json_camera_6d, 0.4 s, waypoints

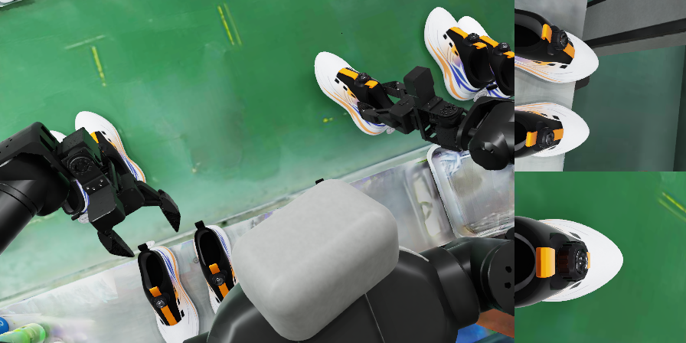R 278 -188 1065, -45 -41 79, 77 -62 12, 62. L -200 148 856, 36 73 58, -87 49 -7, 92. Camera 1113, 0 -15 -99
{"right": {"position": [0.278, -0.188, 1.065], "rotation": [-0.445, -0.665, -0.599, 0.773, -0.624, 0.118], "gripper": 0.062}, "left": {"position": [-0.200, 0.148, 0.856], "rotation": [0.336, 0.483, -0.809, -0.869, 0.489, -0.068], "gripper": 0.092}}

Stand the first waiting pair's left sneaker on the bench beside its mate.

{"right": {"position": [0.276, -0.198, 1.035], "rotation": [-0.432, -0.661, -0.613, 0.771, -0.624, 0.129], "gripper": 0.022}, "left": {"position": [-0.219, 0.148, 0.839], "rotation": [0.368, 0.465, -0.805, -0.848, 0.524, -0.084], "gripper": 0.092}}
